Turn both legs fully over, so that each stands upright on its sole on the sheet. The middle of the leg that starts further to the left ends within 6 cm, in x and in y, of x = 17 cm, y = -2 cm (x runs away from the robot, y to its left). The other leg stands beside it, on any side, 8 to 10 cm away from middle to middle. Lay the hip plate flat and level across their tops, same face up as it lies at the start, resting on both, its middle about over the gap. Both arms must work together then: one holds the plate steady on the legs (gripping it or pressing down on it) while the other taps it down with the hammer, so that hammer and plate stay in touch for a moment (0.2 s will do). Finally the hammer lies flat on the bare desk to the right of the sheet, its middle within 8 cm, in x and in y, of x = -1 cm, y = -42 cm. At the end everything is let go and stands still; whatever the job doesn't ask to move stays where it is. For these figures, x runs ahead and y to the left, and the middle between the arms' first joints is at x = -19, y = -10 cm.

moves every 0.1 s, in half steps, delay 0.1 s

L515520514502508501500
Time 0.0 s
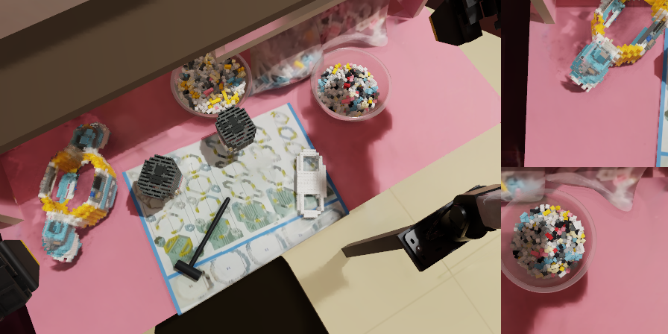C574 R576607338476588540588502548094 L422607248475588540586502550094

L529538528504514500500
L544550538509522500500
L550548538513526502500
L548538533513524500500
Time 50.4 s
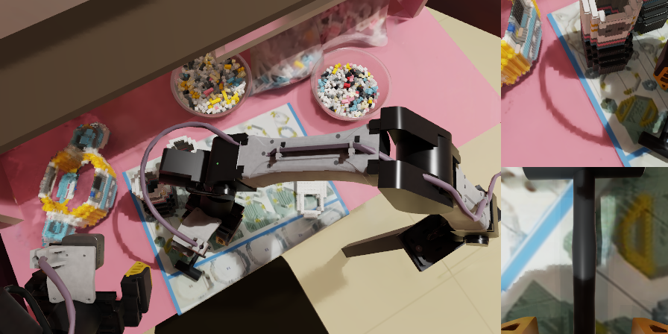C574 R481680268479587456412503547028 L449636252501578563600501498086

R500498500500500500485
R499498502502500501492
R497498501502500501492
R500498500500500500492
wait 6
R496478498501500503492
R495456497502500505492
R493428496503500508492
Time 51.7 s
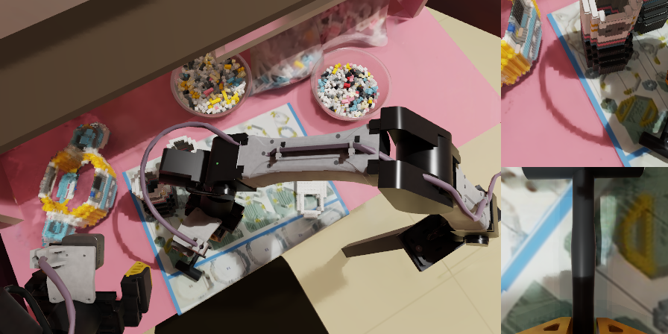C574 R481679268480587456412504547009 L449636252501578563600501498086

R490400493503498513492
R484390492502498519492
R488372492504500522492
R501364494508502524492
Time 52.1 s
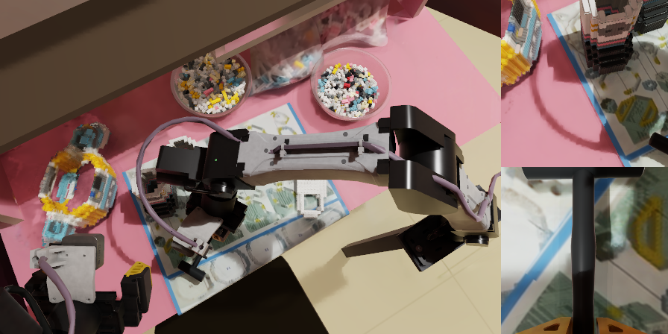C574 R483672267482588457412505548009 L449636252501578563600501498086

R512362495509504522492
R507390495508504520492
R524410505512504517492
R544424515514506516492
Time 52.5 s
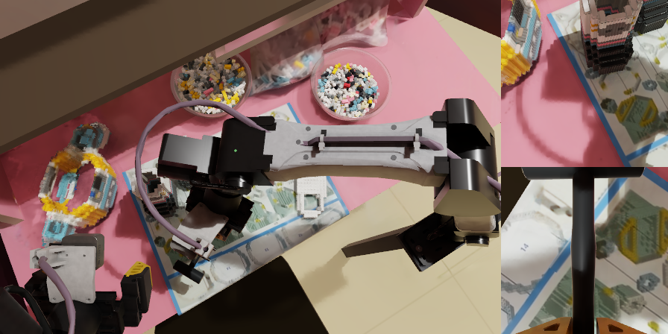C574 R484658267476589460413498549009 L449636252501578563600501498086

R561426521517508515492
R564430534521510521492 L518500504
R564442546522512527492 L536500509
R555460541519510521492 L538500510
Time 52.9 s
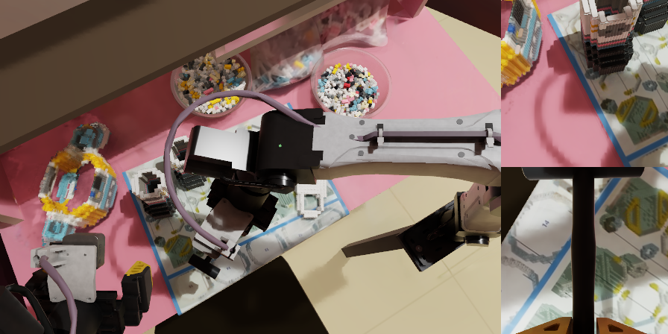C574 R493650269469590468415488551009 L450636253501578563600501497086

R560470550520510519492 L541504507
R563474554523510521492 L545508509499494497500
R561476548521510520492 L542512505497494496500
R560470550524510523492 L540516504497492496500
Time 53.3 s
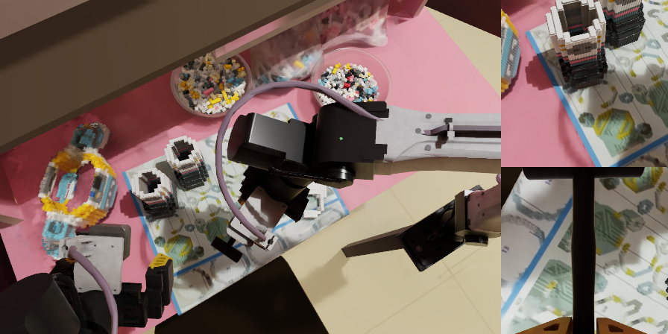C574 R503648275461590479419478554009 L458633256503576565600502494086

R563472554528510525492 L542522505495490497500
R565478553527510522492 L541524503495490497500
R566478555529510523492 L541528503494488499500
R569480559530510524492 L540530504494488499500
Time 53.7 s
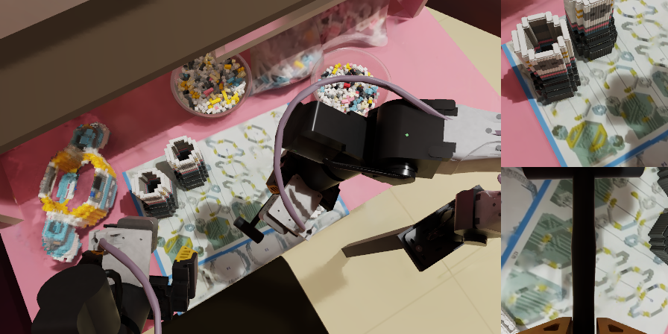C574 R513645282450586491425463555009 L466632259504574567600501493086

R567482558530510521492 L538534504494490499500
R564480559531510522492 L540536504493488501500
R565482562530510524492 L546540507493490501500
R565486562530510521492 L546540507492488503500
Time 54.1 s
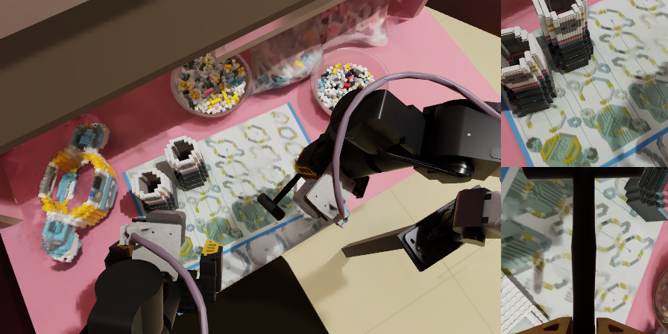C574 R524643291440580505434448554009 L476632261505573568600500492086

R564486564531510522492 L549542509494488504500
R562486564531510522492 L555542512496488503500
R564488561530508520492 L556538513498488504500
R554488554527504518492 L556542513498488504500
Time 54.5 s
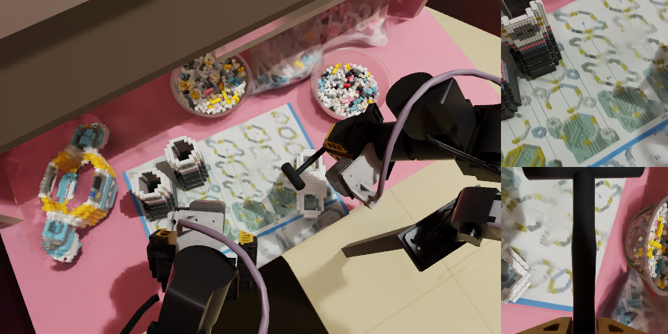C574 R534641302433571522446433551009 L487635264506574567600499492086

R547490546525500517492 L560542514500488504500
R541492543523498516492 L564538516500488504500
R527494522517496511492 L538528510500488504500
R523494521514494512492 L538520513504490502500
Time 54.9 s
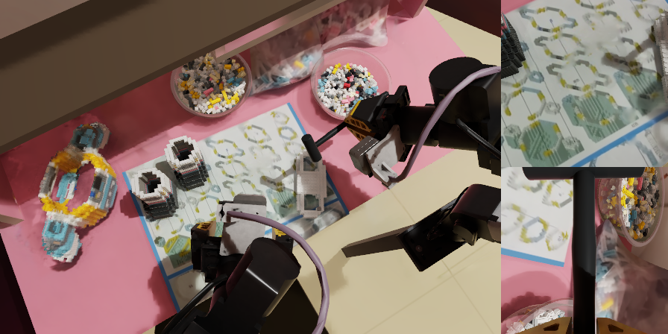C574 R543640312430562534455424546009 L499642267504575566600500493086

R524492528516496513492 L550514521509492500500
R532492538520498514492 L569522523506494501500
R519494521514494512492 L545520513503494504500
R520494519514494512492 L545520513505492503500
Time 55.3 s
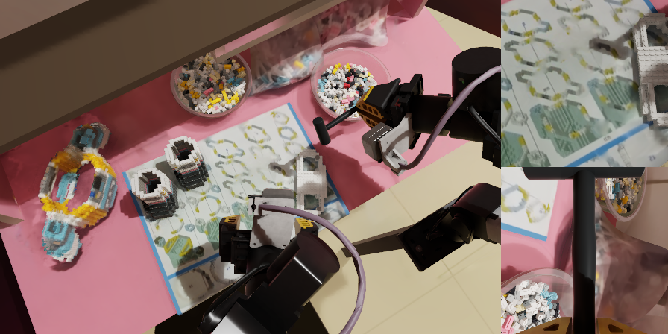C574 R548639318428556541460419543009 L509646270504574567600500494086

R523492525516494513492 L554520518508494502500
R530490535518498513492 L566528520505496503500
R517494520513494509492 L542524510503494504500
R513496513512492508492 L538518510505494503500
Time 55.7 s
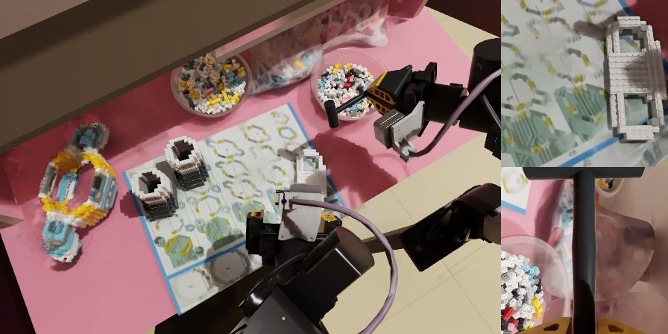C574 R553638325426548547467413537009 L519651273503574568600501495086

R514496516512494508492 L537514512506494501500
R517498520510496507492 L541518512505496503500
R513500513508494506492 L532520507504496504500
R508500506506494505492 L521512504504498504500
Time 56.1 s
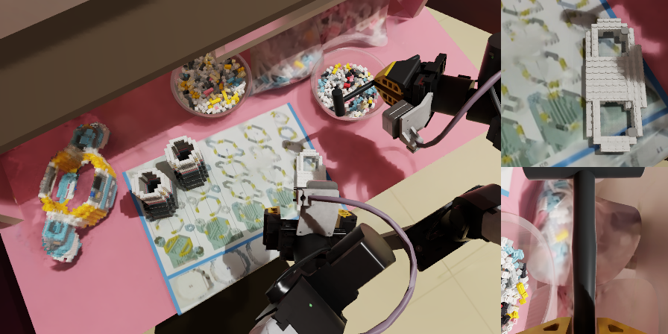C574 R555637329425545549469411534009 L525653275502573569600500496086

R507500504508494506492 L516506504
R507500504506496505492 L516506504
R509500504507496504492 L519508503
R506498505507496504492 L517510502
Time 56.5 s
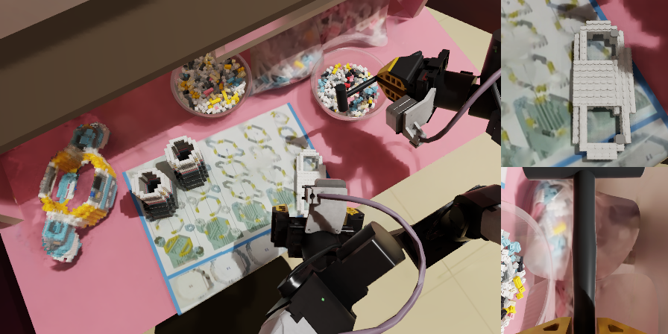C574 R557638331424543549471411534009 L528655277502572569600500497086

R508498506507496504492 L517510502
R508498506507496504492 L519508503
R506496505507498504492 L515508501
R502494501507496504492 L510506498
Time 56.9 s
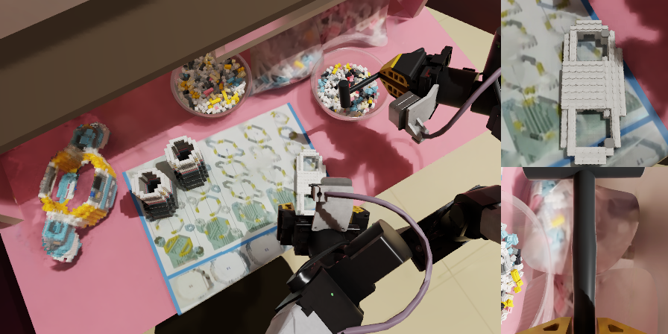C574 R558638333424542549471410533009 L530656277502572569600501497086

R501496498507496504492 L504504497
R502496496505498503492 L504502497
R502498496505498503492 L504502497
R502498496 L504502497
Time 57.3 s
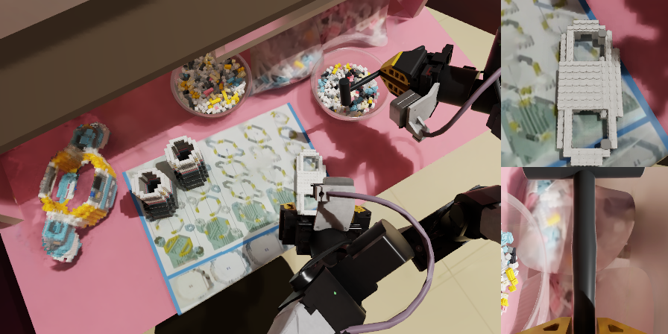C574 R558637334424541549472410532009 L531656278502572569600501497086

R503500495 L502504496
R501498494
R500498496
R500496500
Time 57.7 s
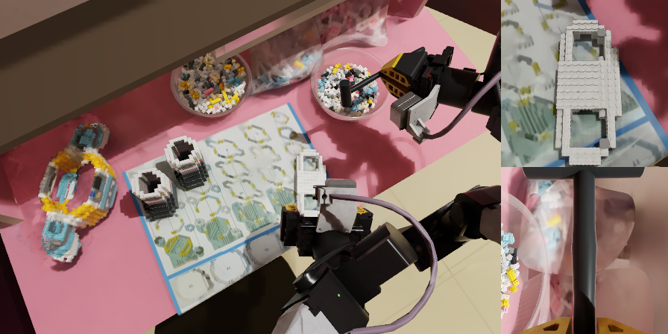C574 R559638333423540549472409531009 L531656277501571570600502497086

hold
hold
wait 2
L500524518
L502548537
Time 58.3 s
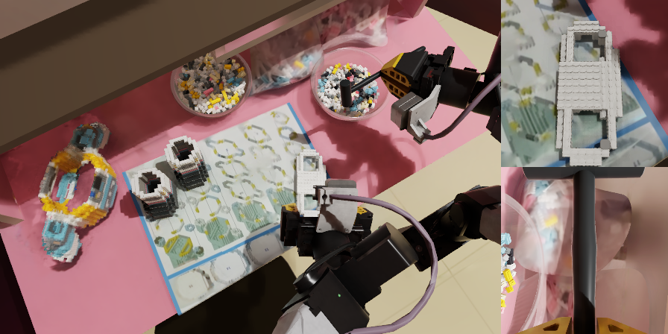C574 R558637333423540550472409530009 L532656278501571571600501497086

L496554534
L486566533495502506500
L487562531496502504500
L485568526492504507500
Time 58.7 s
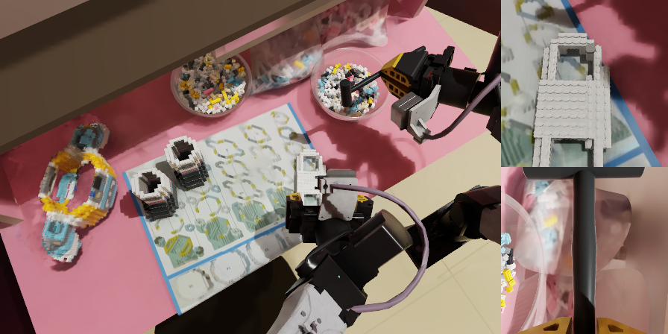C574 R559637333423540550472409530009 L535662284502568573600498498086

L479558510489504508500
L481550506492504507500
L484544505493504505500
L480552504492504507500
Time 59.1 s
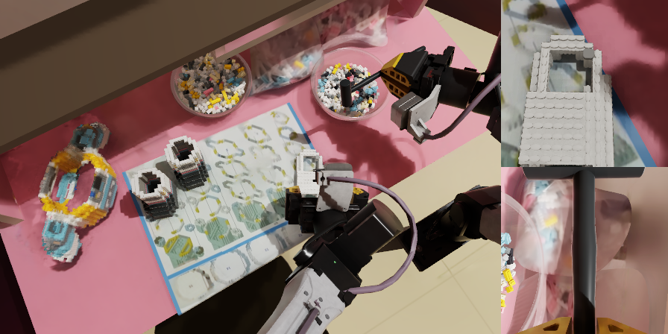C574 R559637333423540550472409530009 L535668288503568573600498498086

L478554500491504509500
L477544497492502507500
L476542495489502508500
L476542495490502506500
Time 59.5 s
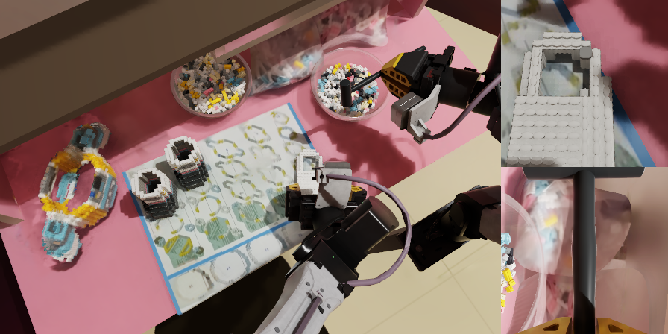C574 R559637333423540550472409530009 L535672290502568573600499498086

L477542497492502507500
L477542497492502507500
L476542495492502507500
L477536493492502507500
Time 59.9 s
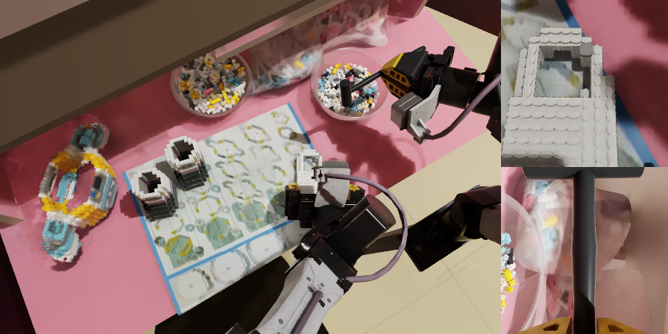C574 R559637333423540550472409530009 L535674291502568573600499498086

L476530490490504506500
L476528490490504506500
L476528490492502507500
L476526490492502507500
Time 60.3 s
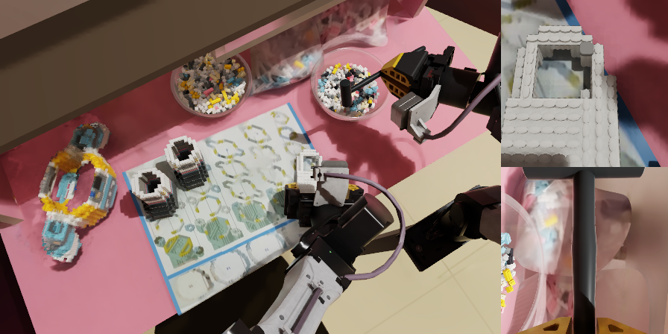C574 R559637333423540550472409530009 L535676291502569572600499498086

L482520491493502505500
L489512495
L496508496
L499504497
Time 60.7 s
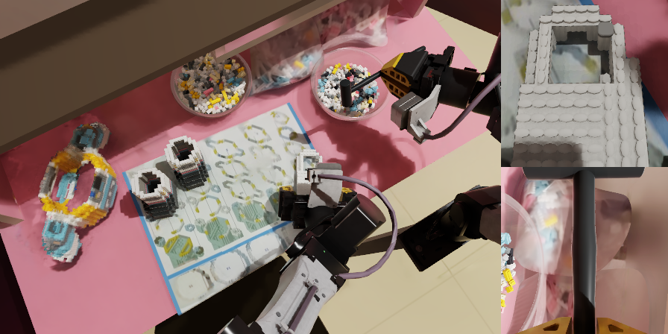C574 R559637333423540550472409530009 L533678290502571571600501497086

hold
hold
L498502499500500500460
L498500499500500500460
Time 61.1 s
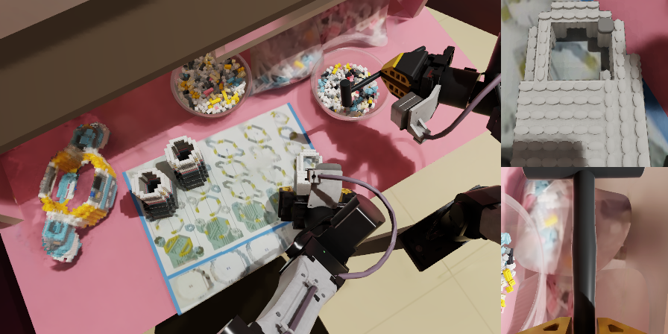C574 R559637333423540550472409530009 L533678290502571570600501496066

L498500499500500500469
L500500500500500500480
L500500500500500500481
L500500500500500500481
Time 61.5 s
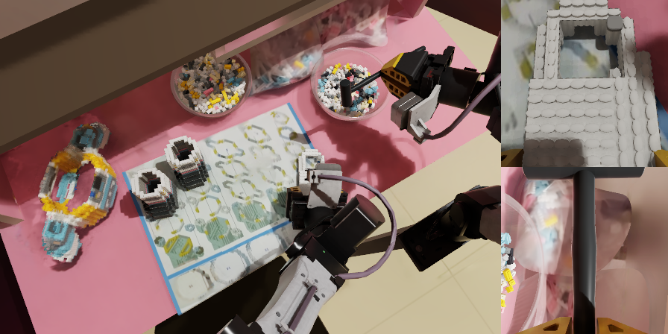C574 R559637333423540550472409530009 L532679290502571570600501496055

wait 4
L503474504503500499490
L507450508504500496490
L511420510507500495490
L516394517509500491490
L523378525514500485490
L528358530518504482490
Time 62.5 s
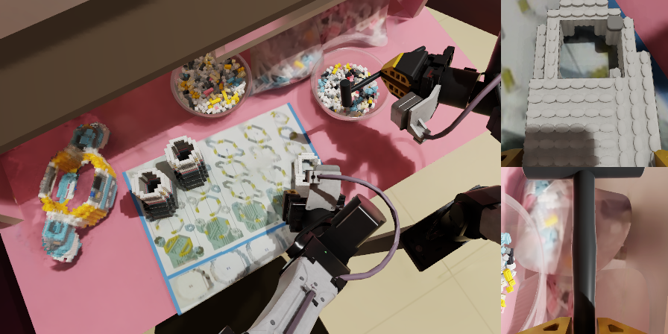C574 R559637333423540550472409530009 L530675288499574567600505496055

L521352526517508484490
L515350523515510487490
L518376522515510487490
R486500497502500501491 L494392517512514490490
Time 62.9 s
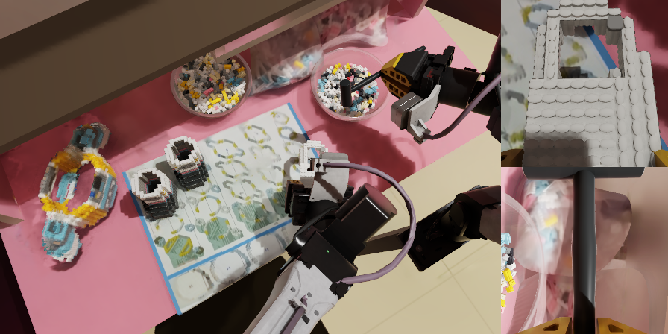C574 R559637333423540550472409530009 L531661290502573569600503493055

R471498495503498504491 L465408507505518494490
R462502492 L444408505504520496490
R453504487497498505492 L434426503506526496490
R447504489499500506491 L430456496504530497490
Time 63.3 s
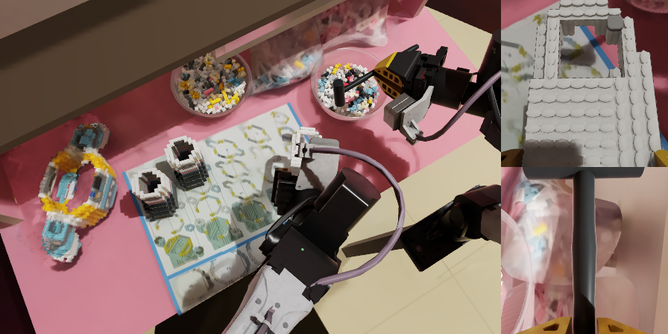C574 R554636333421536550473407525009 L523650291507572569599502488055

R446506491499500506492 L431476495503532499490
R448506492497502505492 L435476496504536497490
R448508492499502506491 L438472498506538496490
R452506494499502506491 L447468498507536495490
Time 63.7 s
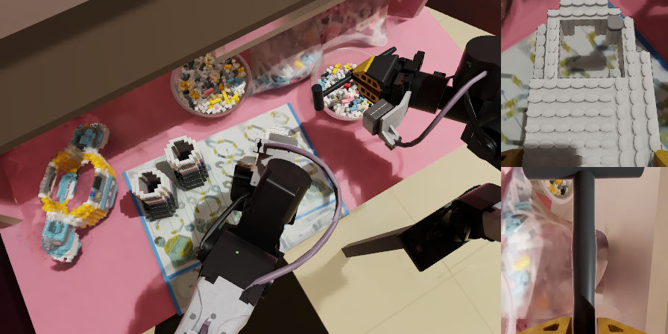C574 R544636331418531548476405521009 L507650291514574566597502477055

R452508494499502506492 L449468499509538496490
R450506493501502507491 L448466501510540494490
R456504494499502506491 L455468500512536495490
R456506494499502506491 L455466500512538495490
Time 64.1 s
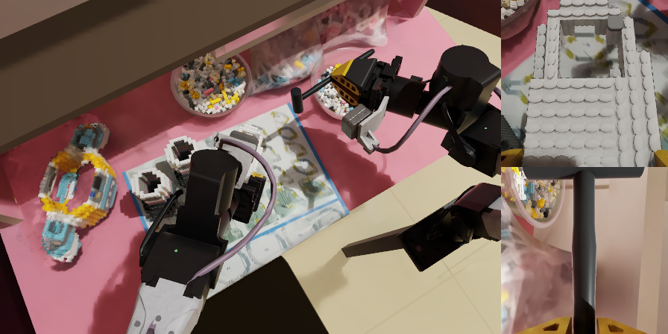C574 R535636330415526547480404517009 L493649293522574564594501467055

R452504494503502508491 L453466499512540495490
R454504493501502507491 L457464501513536496490
R454508493499500506492 L459460506515536496490
R450504493503500508491 L455458509517536497490
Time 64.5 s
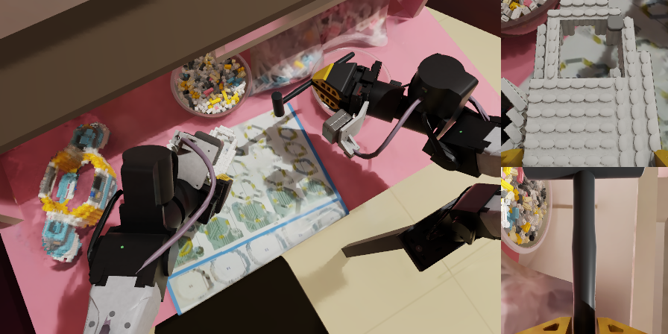C574 R526635328413520545485402513009 L480650291531574560589500454055

R454502493504500506491 L458456517517532497490
R446502491504500506491 L454452524519532498490
R438492494506500510491 L450452524519532498490
R444490496504500509491 L456452525521528499490
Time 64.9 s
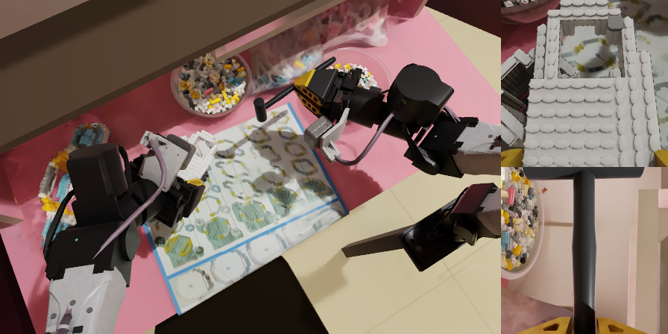C574 R519637326411516543487401510009 L470651291536574556585498447055

R436480499505500512491 L464466518519526498490
R429466498510500516491 L474478512513524497490
R435468496508498515491 L481482511511518496490
R443474498505500512491 L492484516514514498490
